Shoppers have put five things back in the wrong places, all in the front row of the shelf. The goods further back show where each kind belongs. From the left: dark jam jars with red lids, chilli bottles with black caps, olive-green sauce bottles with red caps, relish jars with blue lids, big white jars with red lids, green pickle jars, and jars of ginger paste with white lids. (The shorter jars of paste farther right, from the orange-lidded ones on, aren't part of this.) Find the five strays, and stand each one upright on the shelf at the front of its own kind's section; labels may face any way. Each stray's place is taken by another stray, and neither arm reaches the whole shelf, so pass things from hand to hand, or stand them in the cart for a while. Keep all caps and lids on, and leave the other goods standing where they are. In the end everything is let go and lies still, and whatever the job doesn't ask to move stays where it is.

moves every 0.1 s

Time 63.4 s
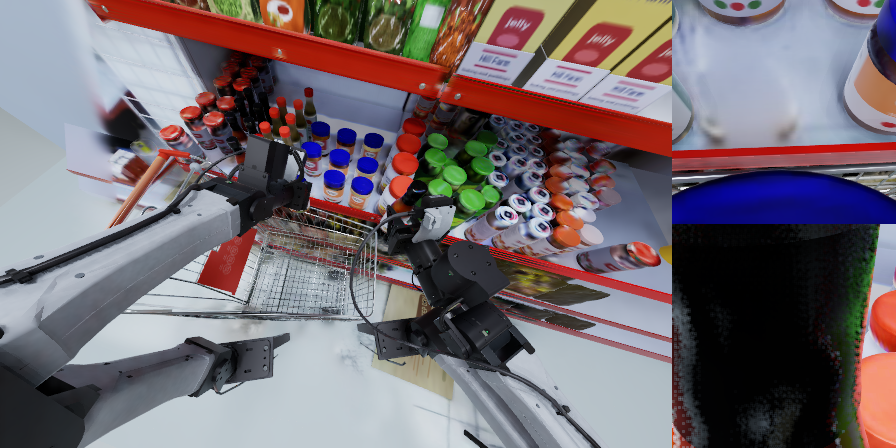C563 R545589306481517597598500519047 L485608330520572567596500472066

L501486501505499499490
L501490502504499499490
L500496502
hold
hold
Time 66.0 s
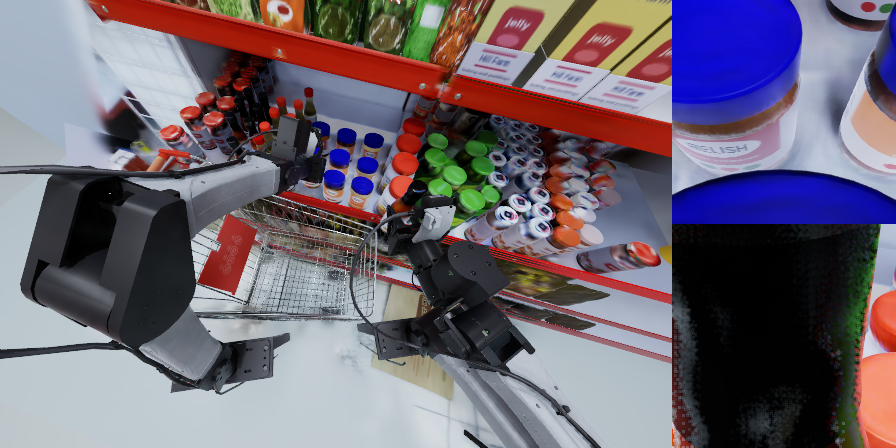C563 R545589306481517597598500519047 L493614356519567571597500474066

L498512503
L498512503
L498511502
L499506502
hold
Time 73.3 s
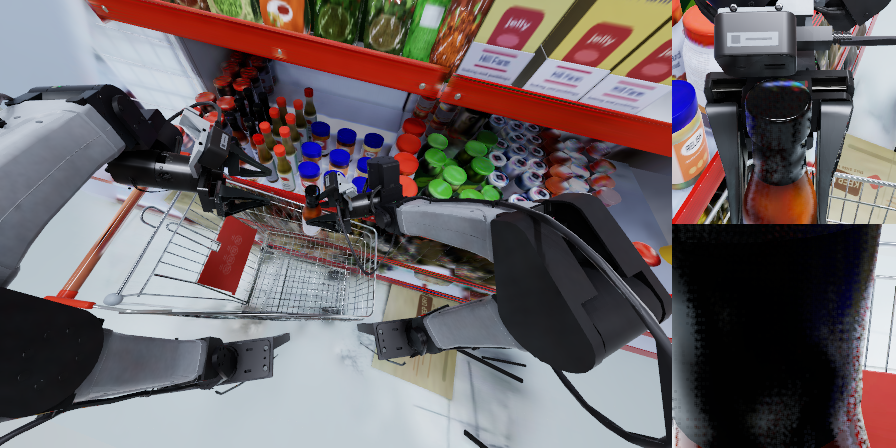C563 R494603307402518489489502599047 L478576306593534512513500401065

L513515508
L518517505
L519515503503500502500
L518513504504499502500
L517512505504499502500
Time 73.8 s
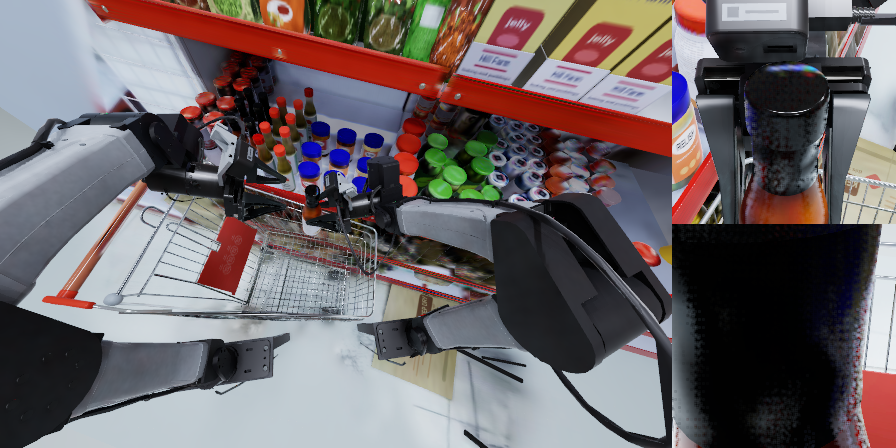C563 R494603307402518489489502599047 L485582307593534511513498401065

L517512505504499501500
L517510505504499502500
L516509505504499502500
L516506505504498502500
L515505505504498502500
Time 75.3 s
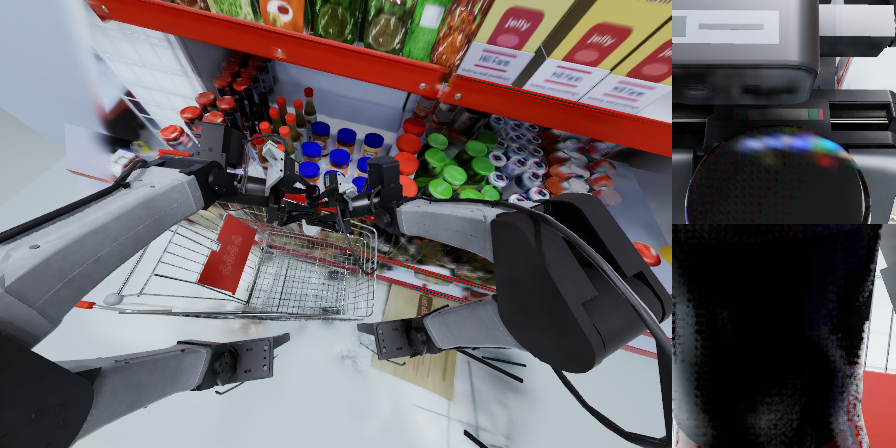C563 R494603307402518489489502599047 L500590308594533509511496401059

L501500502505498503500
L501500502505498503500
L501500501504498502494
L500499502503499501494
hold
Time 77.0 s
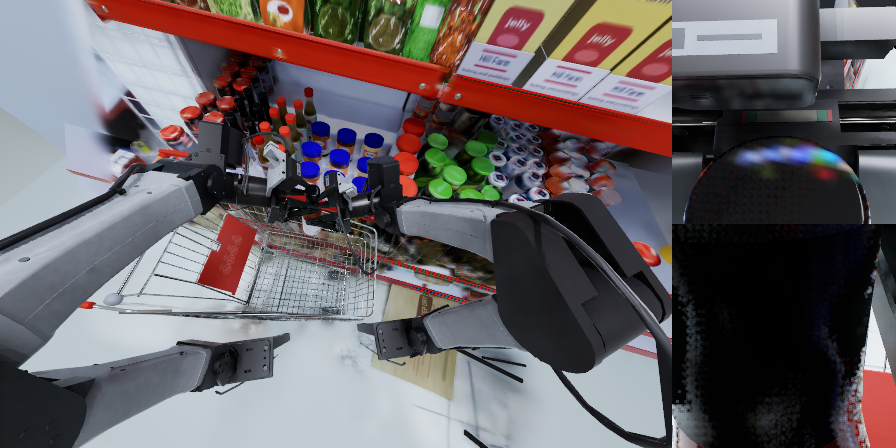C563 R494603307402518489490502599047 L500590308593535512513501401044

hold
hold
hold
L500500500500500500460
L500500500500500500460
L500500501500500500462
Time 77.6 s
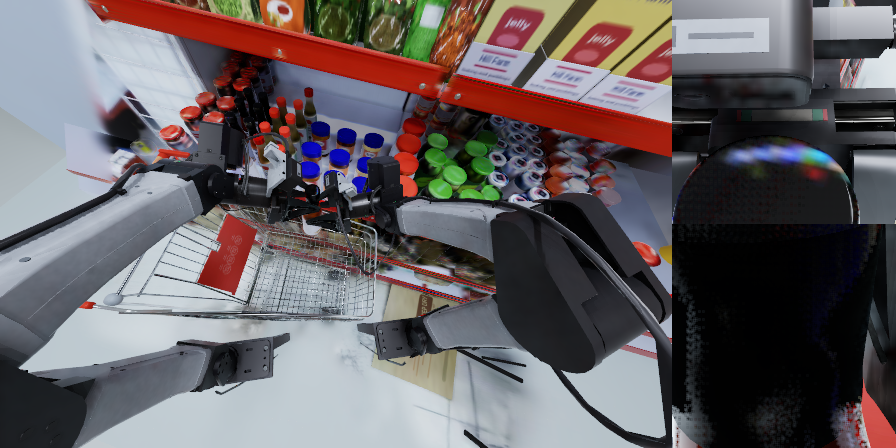C563 R494603307402518490490502599047 L500590308593535512513500401038

L500500501500500500462
L500500501500500500462
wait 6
R500504499499500499490 L501495500502501499490
R501508499497501498490 L501490500503502497490
R501508499497501498490 L501490500503502497490
R501508499497501498490 L501491500503502497490
R501508499497501498490 L502491500503502497490
R501508499497501498490 L502491500503502497490
R501507499497501498490 L502491500503502498490
R501507499497501498490 L502491500503502498490
R500503499499500499525 L501495500501501499490
R500498499501499501525 L500500501500500500490
R500498500501499501523
L500498501
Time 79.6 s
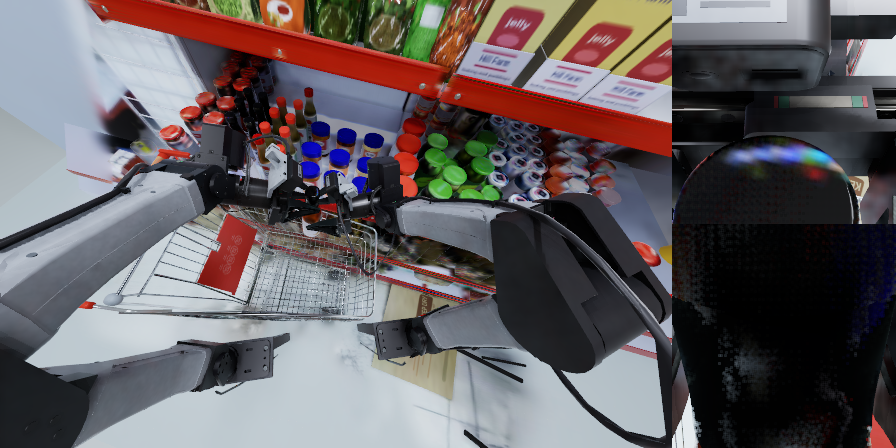C563 R494602306402517488488501599071 L500591308592536512513498401038

R504501501 L500495501
R509501500500500499500 L500494500
R513501500 L492492506502496499490
R516500500 L484490512503491499490
R517497501 L463486522503481500490
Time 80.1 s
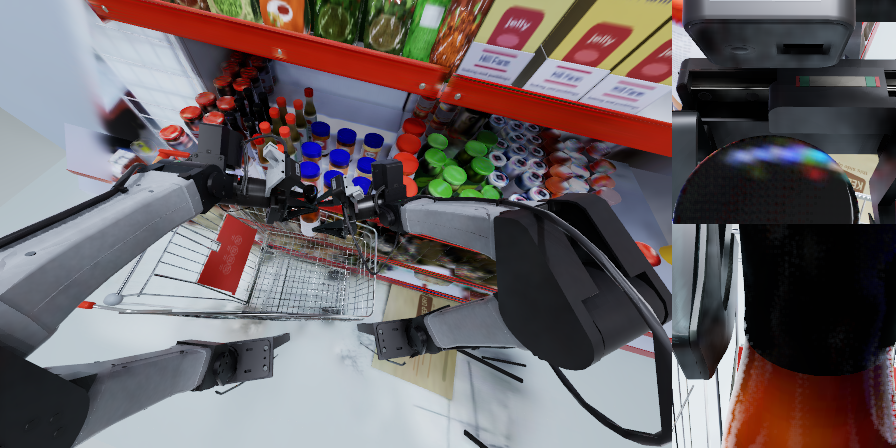C563 R498604306402517487488502599071 L498592310592537515518497402038

R517493501500500499500 L446482530504473500490
R518490502 L430477536505467500490
R518490501 L423473539506464500490
R518491498 L420473541506464500490
R517492497 L419473541506465501490
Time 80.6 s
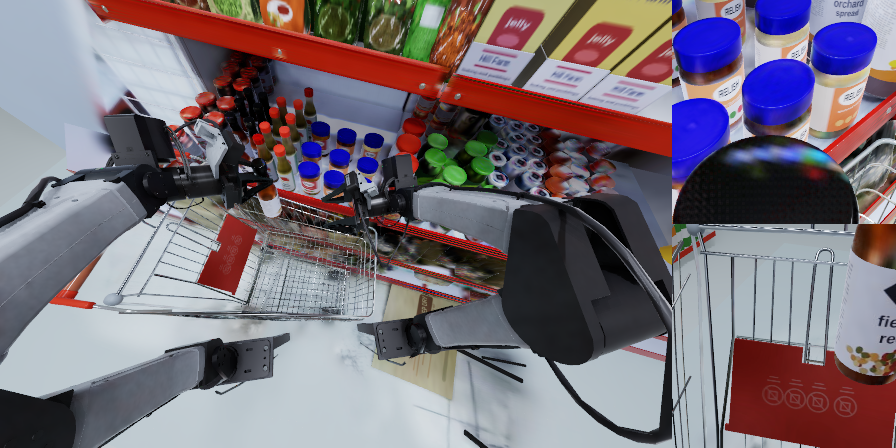C563 R505602307402517488488500599071 L468588324576538553558497419038

R517493496 L419472541506467501490
R516494496 L418468543507468502490
R518496495496501499500 L416465546508470503490
R520497495495502498500 L415466546508471503490
R528492497495506498500 L421469542507474503490
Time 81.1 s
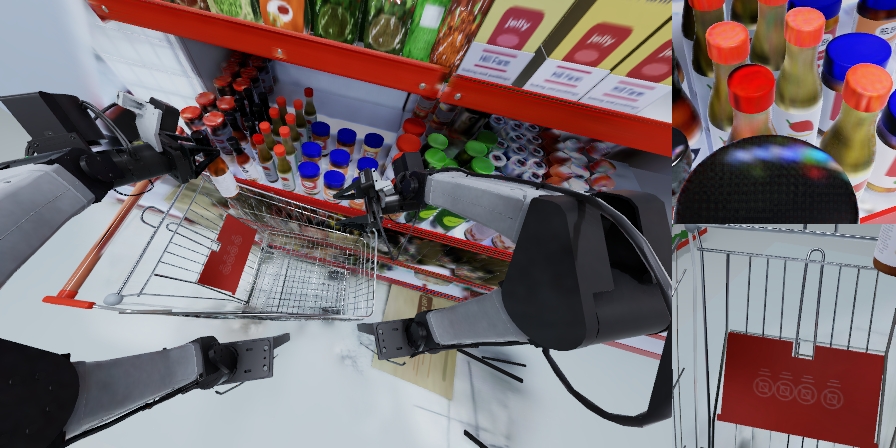C563 R512599308402518491490497599071 L437583338550539577585496447038

R535487500497510498500 L427471538506477503490
R546479497494520498520 L445473530506483503490
R554469492492528498520 L460475523507488503490
R560461485491536499510 L477477514507493503490
R563461486490541499500 L487478510507496503490
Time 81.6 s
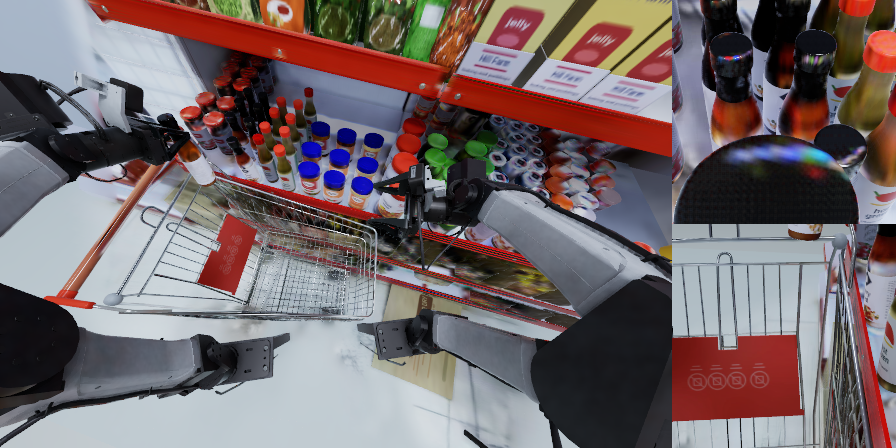C563 R533588307405518525525497597090 L421581345538540584592494461038

R565467489489545499500 L490478508508497504490
R567471491488548500500 L490477507508497505490
R569477492488549502500 L491478507508497505490
R570482491489550503500 L491478507508497505490
R574488491489550504500 L491479506508497504490
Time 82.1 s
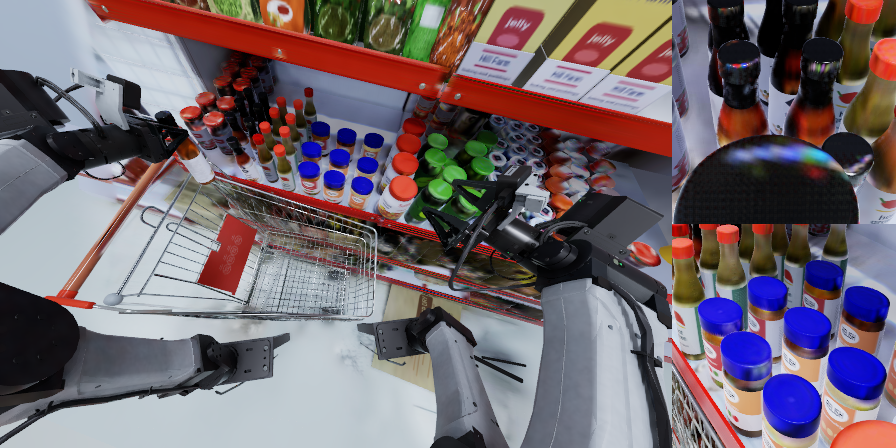C563 R562573303441519578579495561090 L420580346536539585593495462038

R577491490491551504500 L493482505507498504490
R584495488493549503500 L495487503505499503490
R590496487495548501500 L498491501503499502490
R594503486496544500500 L500494500
R594507485497540499500 L501497499
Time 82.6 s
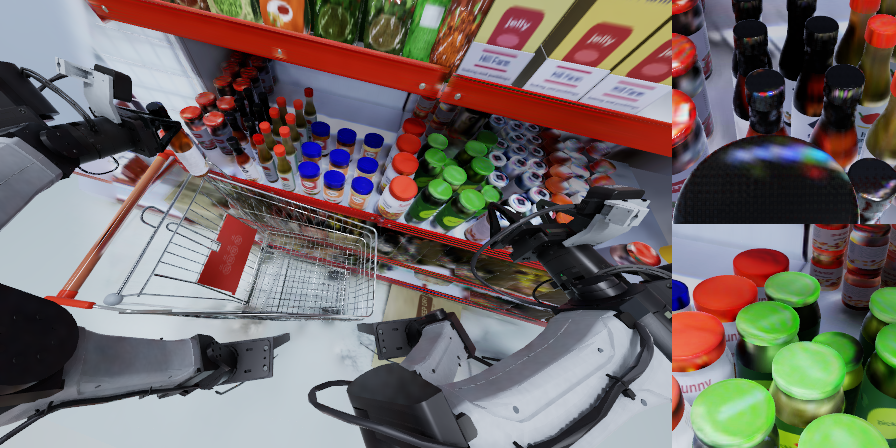C563 R595571297497522598600497504090 L418577348534536587593499464038

R595516485497535499500 L501498499
R595521484497532499500 L502498499
R594522483497529498500 L502498499
R593522482497528497500 L502498499
R593521481497526496500 L502498499
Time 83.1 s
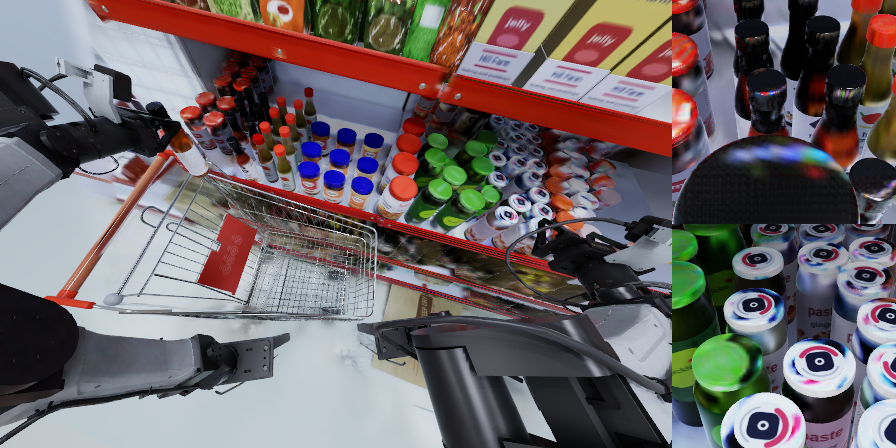C563 R629583292529528592595502469090 L418577348534536587593499464038

R592520481498525495500 L502498499
R593518480498524495500 L502498499
R595513479498523494500
R597508479497522493500
R597509478497522494500
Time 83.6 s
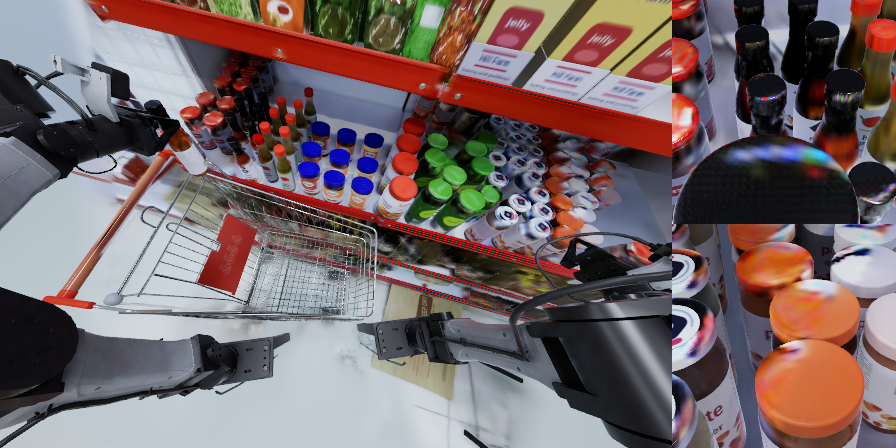C563 R662598286548533581585504448090 L418576347533535587593500464038

R594512478497521495500 L500502499
R593516477498521497500 L500502500
R587516478498519498500 L500502500
R581515479498518498500
R562508483498514498500
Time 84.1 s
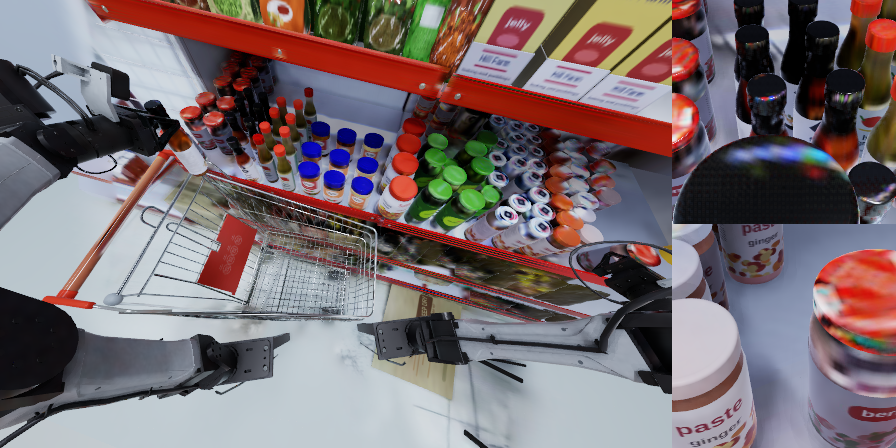C563 R693608281561536571575503434090 L418576347533535587593500464038

R546503486499512497500
R528499489499509498500
R519497491499507498500
R514496492499506498500
R512497492500506499500
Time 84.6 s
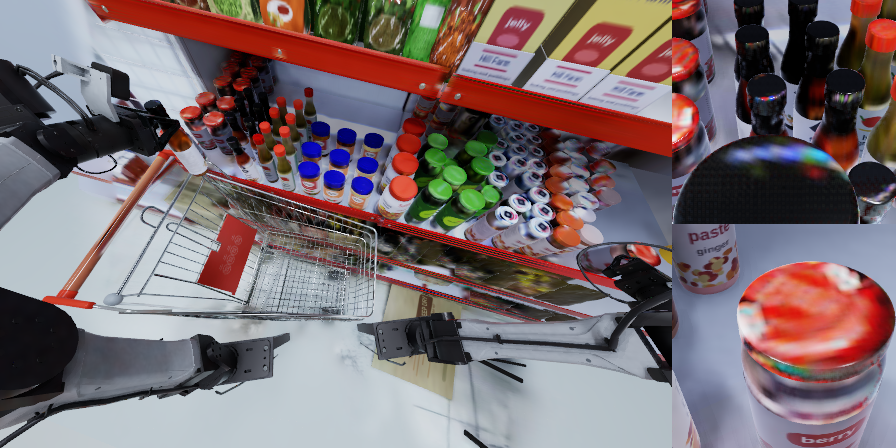C563 R699609279564535568572502431090 L418576347533535587593500464038

R512498492500506499500
R512498492500505499500
R510498493499504499500
R507497496499503499500
R503498498
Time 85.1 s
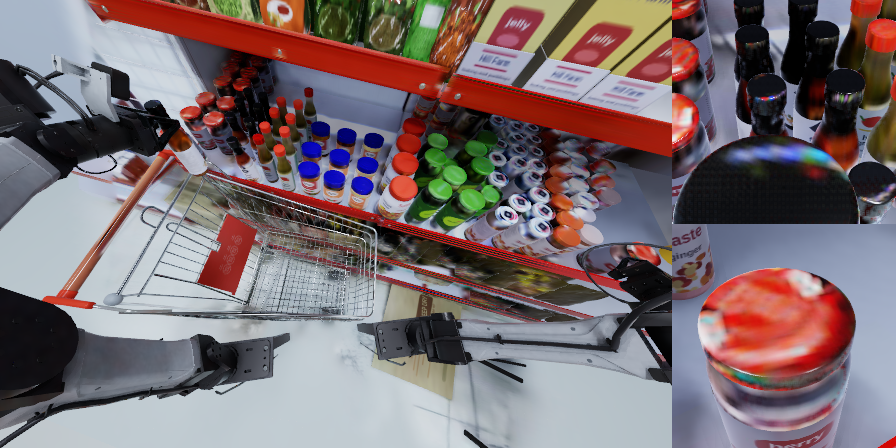C563 R702609277568535565569501428090 L418576347533535587593500464038

hold
hold
hold
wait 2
R505505507500499499500 L502502509
R511511512501498499500 L504502518500501500490
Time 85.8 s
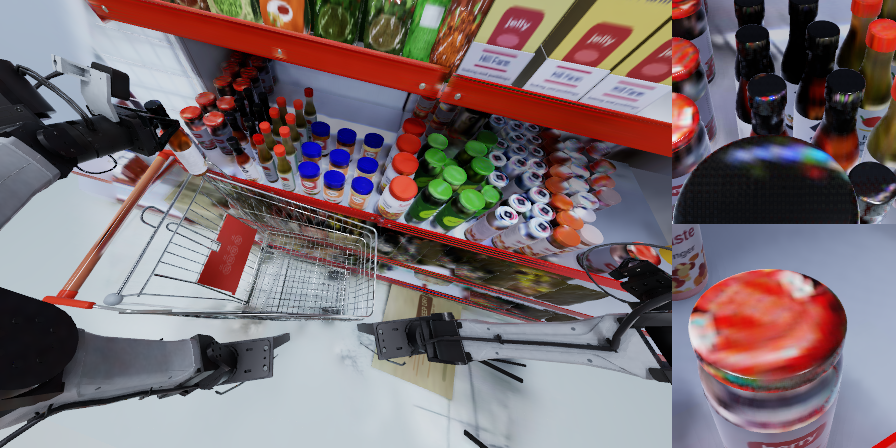C563 R704609277568535564568500427090 L418576348533536587593500465038

R521522520501497499500 L507503533500502500490
R526532529500496500500 L510505547500503500490
R526533532500496500500 L512508554500503500490
R524530530500497500500 L512509555500502500490
R520524525 L509513551502501501490
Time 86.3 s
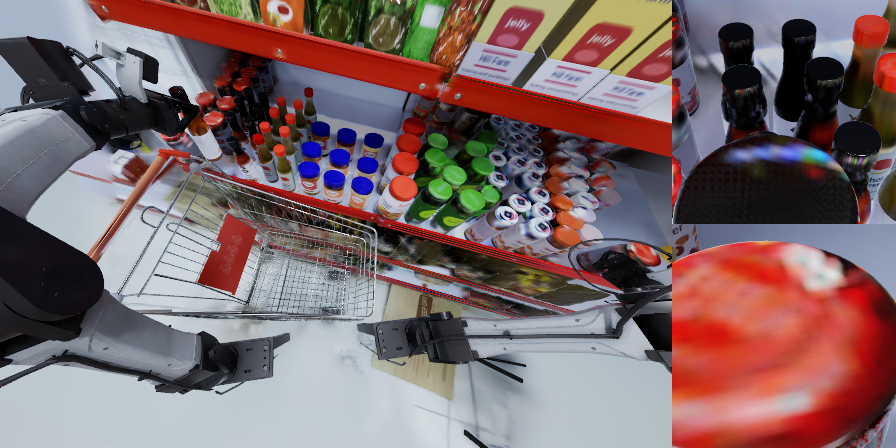C563 R714622287565535567572501430090 L424577365538536585591500459038

R519520521 L507516548503501502490
R515516518 L504527536504500502490
R511514515 L501535528504500502490
R506509510 L499542517504499501490
R503505505 L498548511503499501490
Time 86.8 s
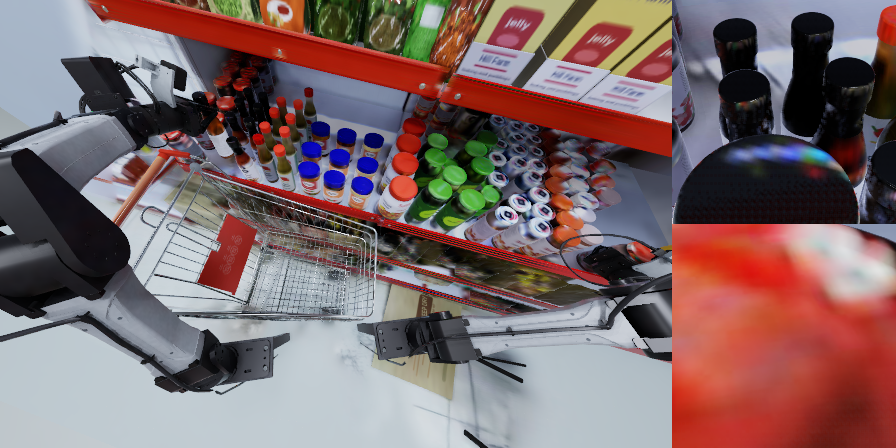C563 R719628293565535567572501430090 L426588375539535585591501458038

R501502503500499499494 L498550507501499500490
R500501502500499499494 L499547507
R500501502500499500494 L499536506500500501490
R499503502 L500527505501500501490
R499503502500499500495 L500517504
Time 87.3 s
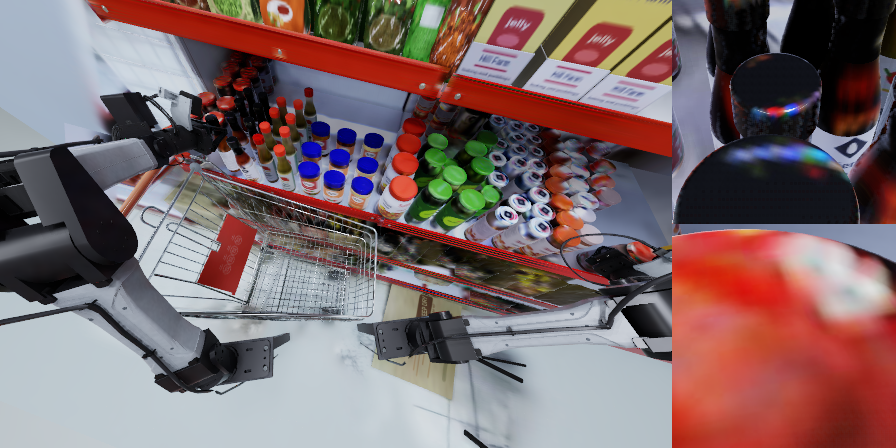C563 R719627293565535567572500430082 L426601375539536584591499458038

R499503502 L501512503
R499502502500499500460 L500512503
R499501501500500500460 L501512503
R501500499500501500460 L501513503
R501500499500501500460 L501513502
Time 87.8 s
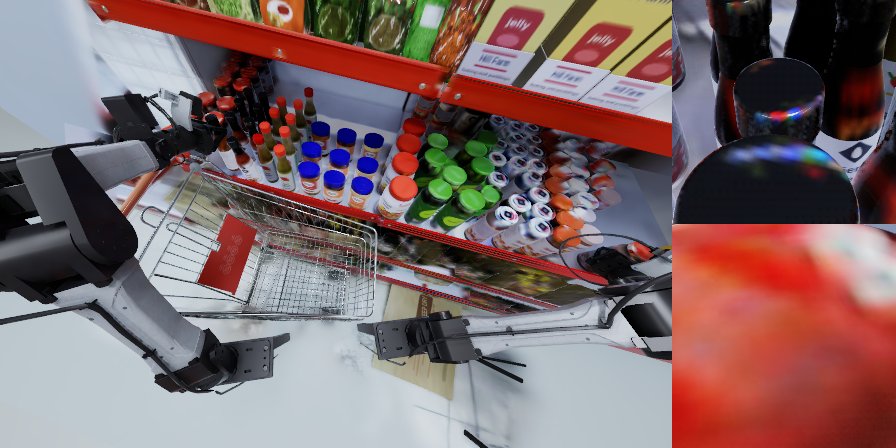C563 R719628294564535568573501431071 L425602375539535585591500458038

R504485500501500495460 L501518502
R507469502502499490490 L501520502
R507470502502499490490 L501518502
R507470502502499490490 L501514501
R507471502502500490490 L500516499498499500490
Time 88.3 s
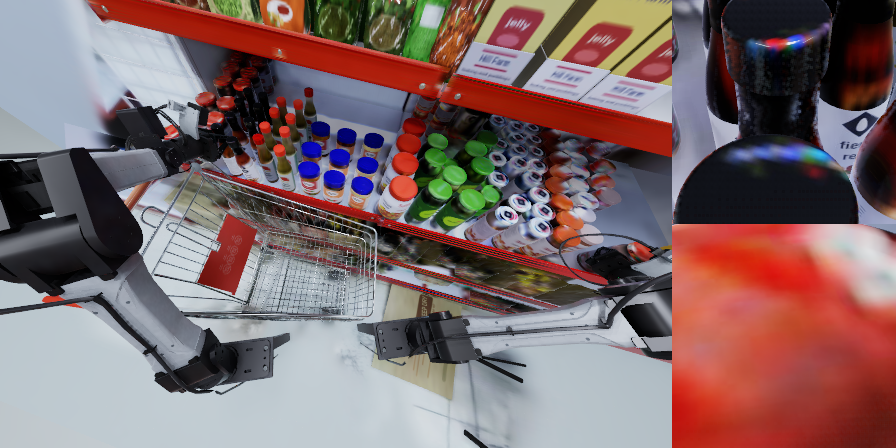C563 R719628294564535568573501431071 L426608376539536585591500458038

R507471502502500490490 L500522497494499499490
R507471502502500490490 L500521496493499498490
R507471502502499490490 L501521496493499498490
R507471502502499490490 L501521496493499498490
R506472502502499491490 L501521496493499498490
R505467502502499492490 L501521496493499498490
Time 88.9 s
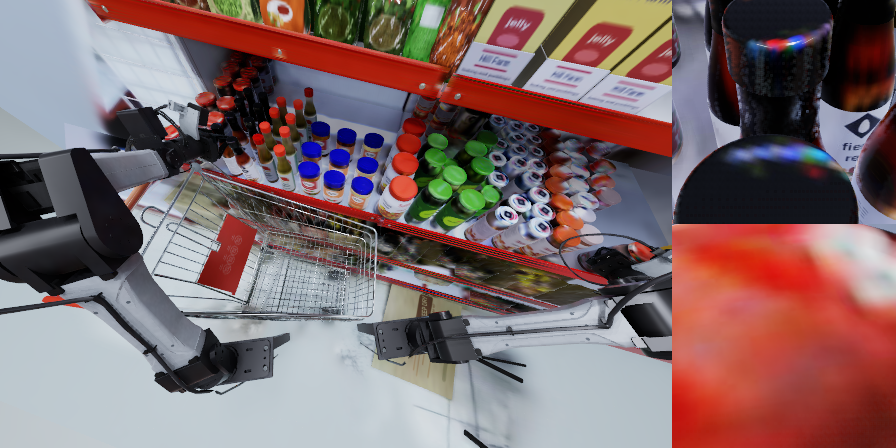C563 R719627294565534568572500431071 L426608376539535585591500458038

R504463502501499494490 L501521496493499498490
R502458501501499496490 L500512498496500499520
R500451501500500498490 L500502500500500500520
R500447500 L500502500499500500518
R500442500501500497490 L500502500
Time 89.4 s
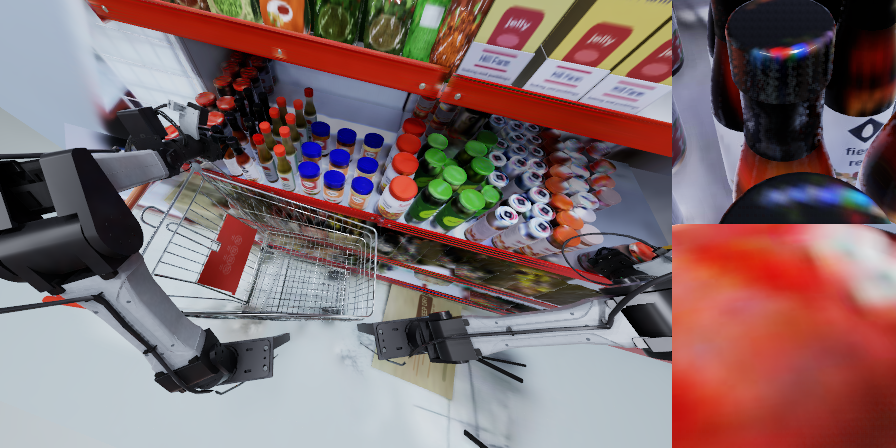C563 R719627293564537567572502430071 L425608376539534586591502458057

R501444501501499495490 L501504499
R502447502501499494490 L501504499
R502451502501499494490 L499501491
R502454501502499494490 L496499484497501499500
R501454502502499494490 L490492468497502499500
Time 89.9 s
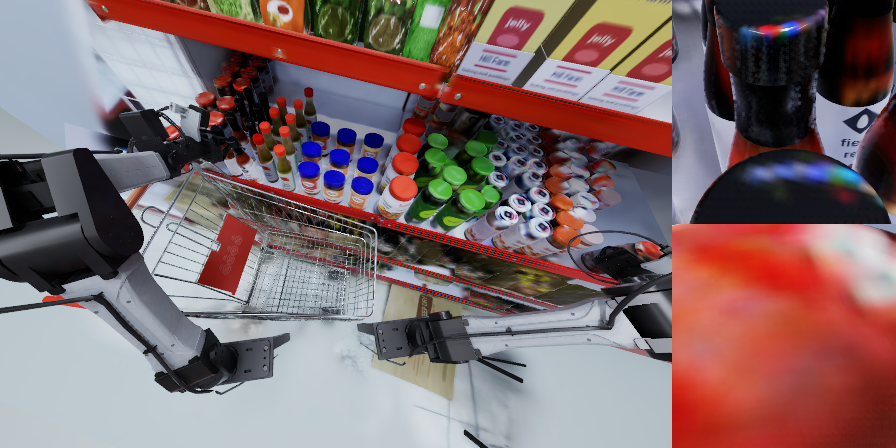C563 R719625293563539567572503430071 L426610375539536585591500458057

R502453502502499493490 L486480455498503499500
R502454502502499492490 L487467444498504500500
R503459502502499492490 L493460440498506502500
R502472502501499494490 L520465438495512503500
R500490501 L542475437491516502500
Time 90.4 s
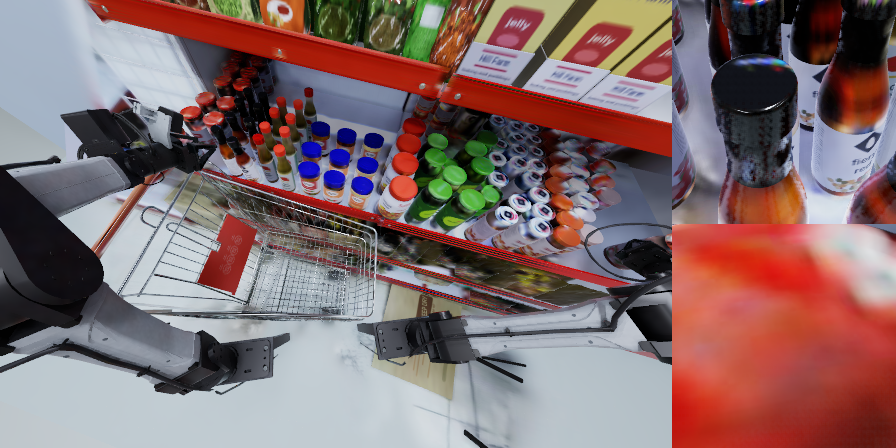C563 R720611293566532567572499430071 L422599356540539583590502456057

R498506501 L558483435488520502540
R498515501500499503490 L565486433487522502540
R498515500500499503490 L567486432487524503522
R498515500 L566486431487524503500
R499515500 L564486430487525503500
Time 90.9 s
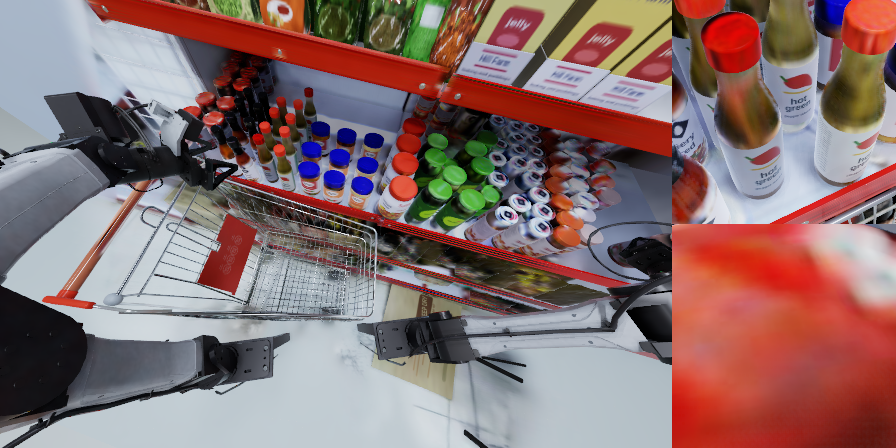C563 R720609294566531569573498431071 L444591337556550566575504434097

R499515499 L564485429487526503500
R499514499 L563482428488528504500
R499514499 L562476428489529505500
R499514499 L562473427491531506500
R499514499 L561473426491533508500
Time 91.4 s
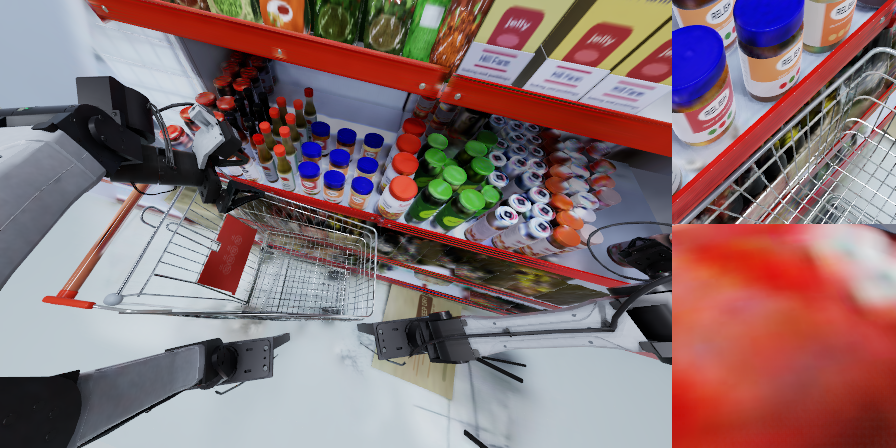C563 R720610294565532569573499431071 L469583316570560538546502411097

R499512499 L554477431492531508500
R500508499 L545480437493529508500
L530485451494521506500
R501497500 L520487462495515504500
R501495500 L509492473495508503500
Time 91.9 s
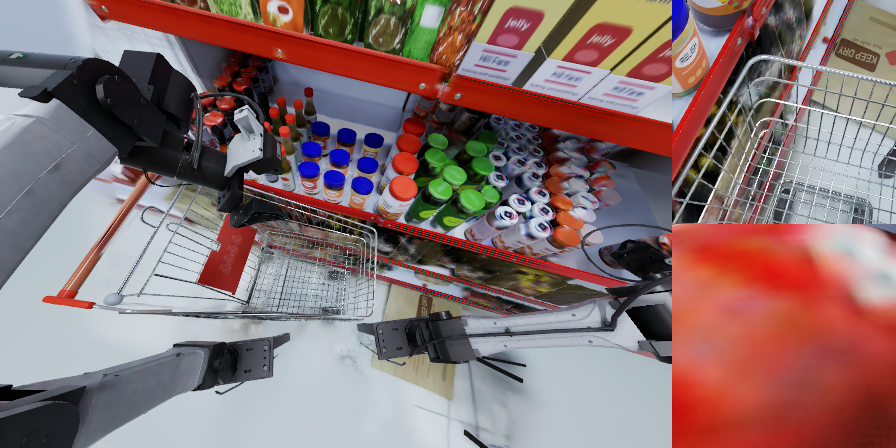C563 R719614294565534568573500431071 L486576303573566515516505401097

R501495500 L503496479495505502500
R501495500 L499498483495502501500
R501495500 L498497485495501500500
R501495500 L499497486495501500500
R501496500 L499497486495501500500
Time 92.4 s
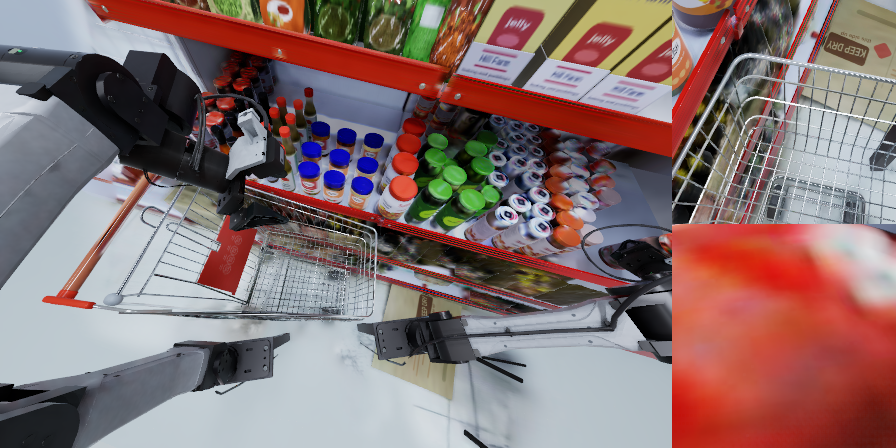C563 R719614294565534568573500431071 L486576301573567512513504401097

R501496500 L499497488496501500500
R501496500 L499497491497500500500
R501496500 L499497493
R501496500 L500498496
R501496500 L500497498
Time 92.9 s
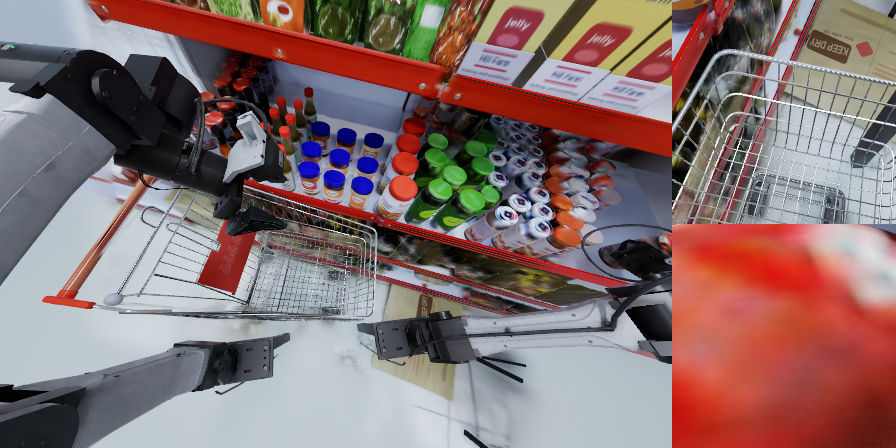C563 R719614294565534568573500431071 L486576298573568509512500401097

R501496501 L500497499
R500496501
R501496500
R501496500
R501496500
R500496500
R498495491
R495494483500501499490
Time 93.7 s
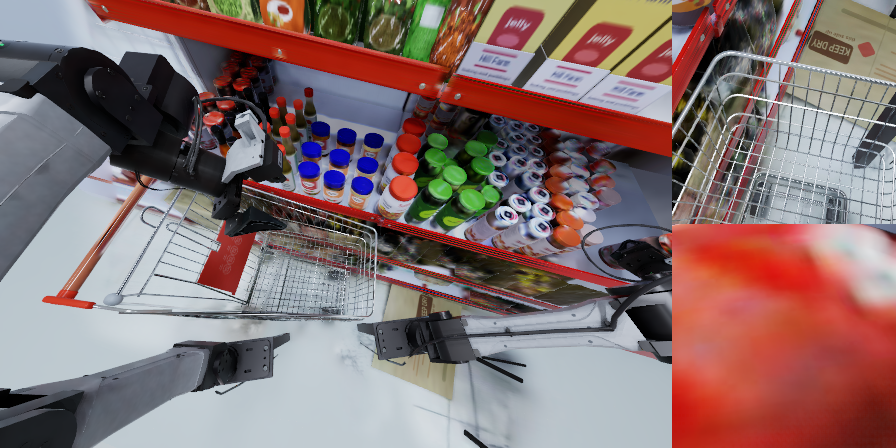C563 R719614294564534569573501431071 L486575297573568510512501401097

R489494469500502499490
R485493454499504499490
R480489445499504499490
R479481444500504497490
R467476455500500496490
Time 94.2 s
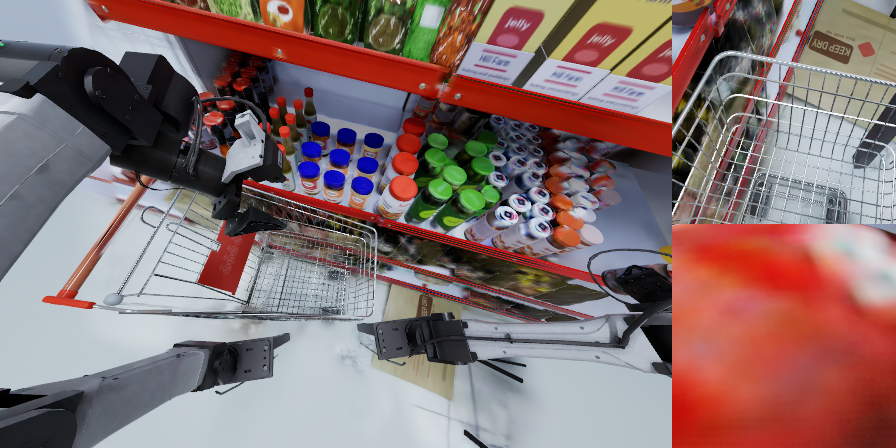C563 R714616274568536563567503426071 L486575298573568510512501401097

R454476468500495496490
R434480491501488498490
R419485510501482500490
R407490525502478502490
R401493530503475504490
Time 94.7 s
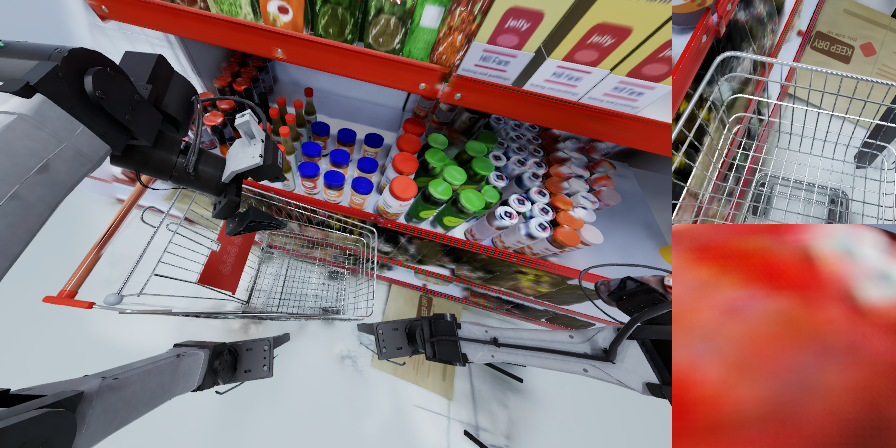C563 R690608269563534570575500433071 L486575298573568510512501401097

R398497530503475507490
R395502530503474509490
R392505530504474512490
R388508529505473514490
R386509528505472516490
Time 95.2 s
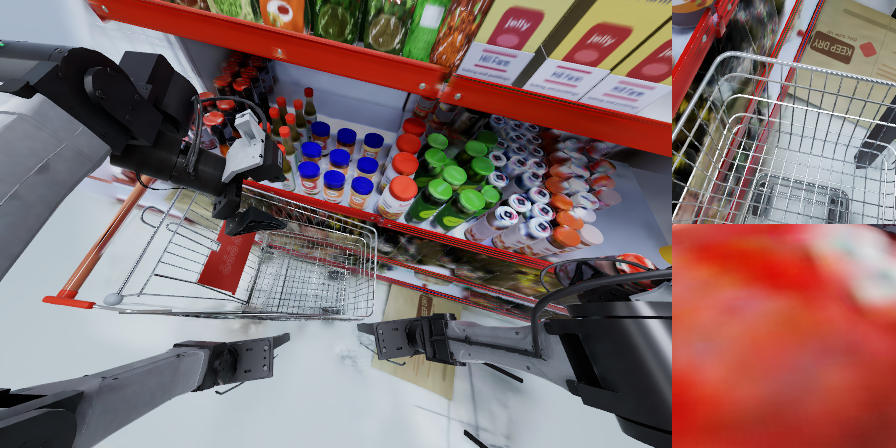C563 R657601277543533584589497455071 L486575298573568510512501401097

R384509527506472518490
R383509526507473520490
R381509525508474522490
R380510523508474524490
R380508521508475525490
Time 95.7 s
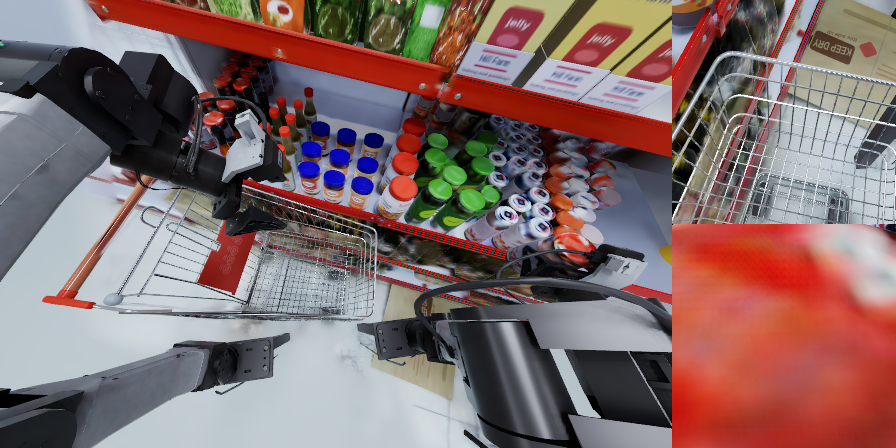C563 R623597286520534592598495481071 L486575298573568510512501401097

R381509518507474526490
R381508515506474528490
R383509512505471527490
R385509510504469527490
R386511506501464527490
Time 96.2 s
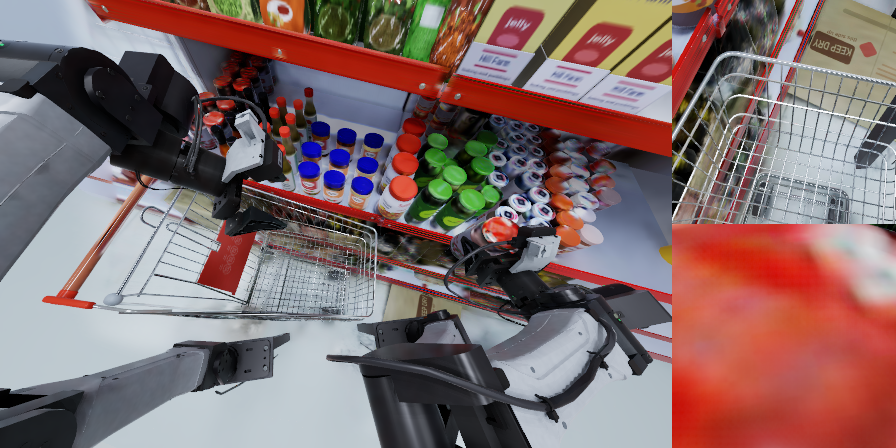C563 R587596293488535593598491516071 L486575298573568510512501401097

R388512502498459528490
R395513498495455527490
R403514495492453525490
R411514493489453523490
R417515492487453520490
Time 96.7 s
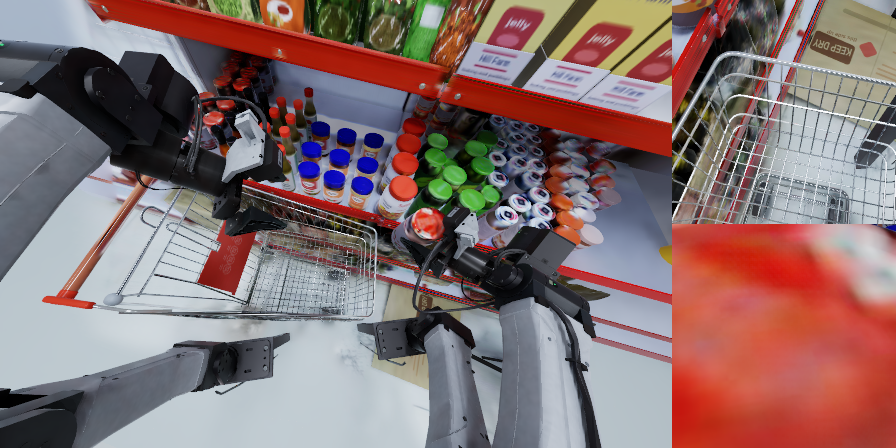C563 R551597296433535566568492573071 L486575298573568510512501401097

R418516491485454516490
R418515490485454513490
R418511493487456509490
R419507498490459505490
R426506501493467502490
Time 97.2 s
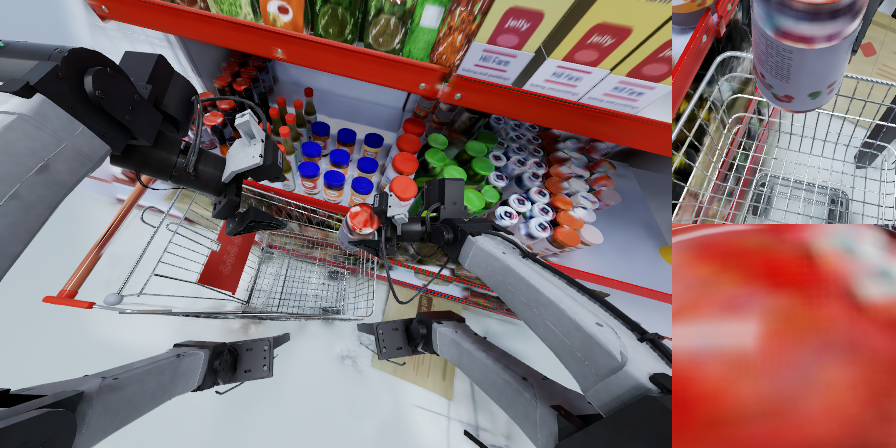C563 R517601298407534511511497599071 L486575298573568510512501401097

R434508501493473500490
R453510498492483499490
R468512497491489498490
R486514492489494498490
R496516489486497497490
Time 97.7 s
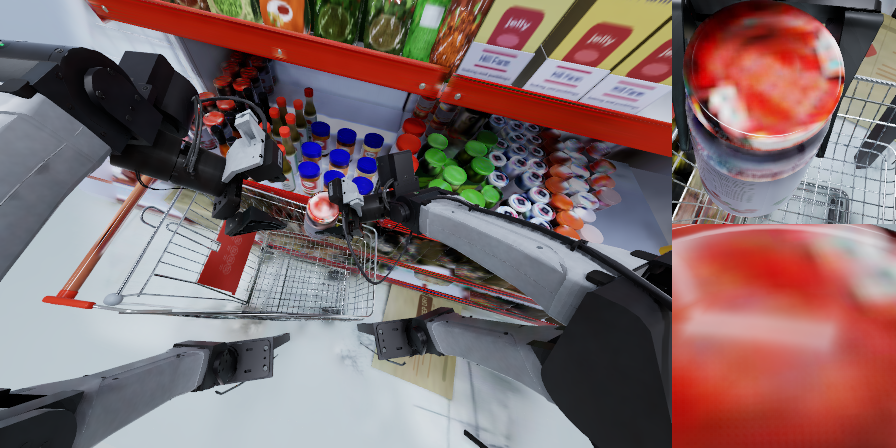C563 R500599302406534496491487599071 L486575298573568510512501401097

R501517487484498497490
R502518485484498497490
R502517485484498498490
R502517485483498498490
R502516485484498498490
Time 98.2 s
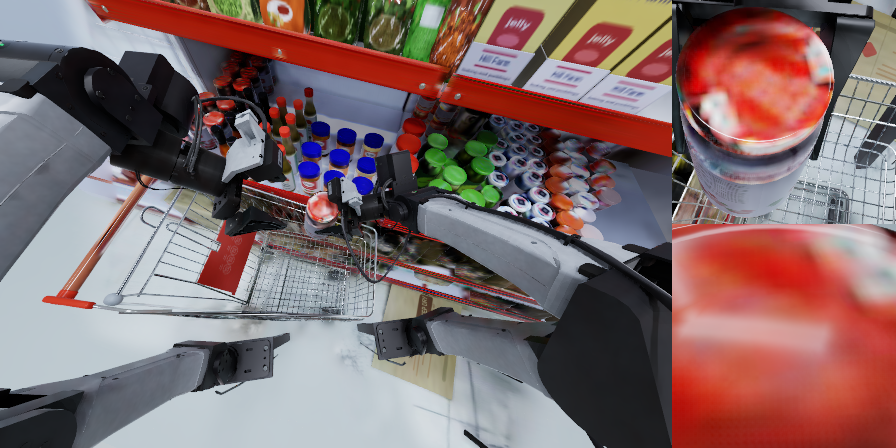C563 R500601303406535495491490599071 L486575298573568510512501401097

R502513484486498498490
R502508485489497499490
R502505486491497500490
R501504489493498500490
R501503492496499500490
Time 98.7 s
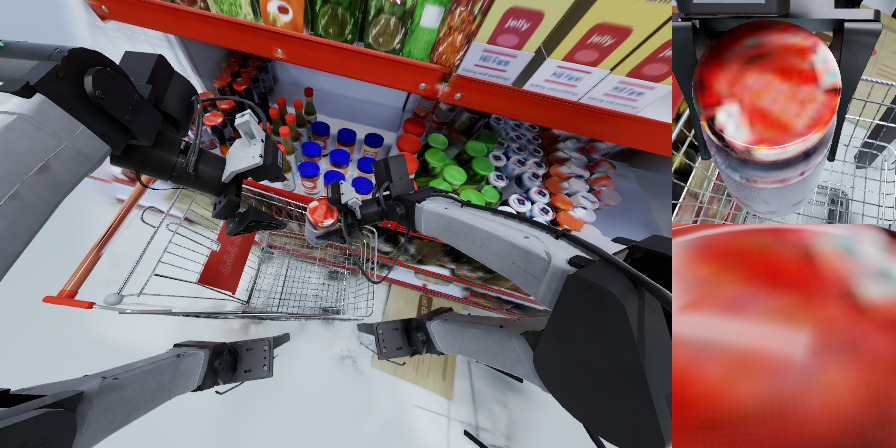C563 R500603300407535491490500599071 L486575298573568510512501401097

R501502495
R501502497
hold
hold
hold
L507504504
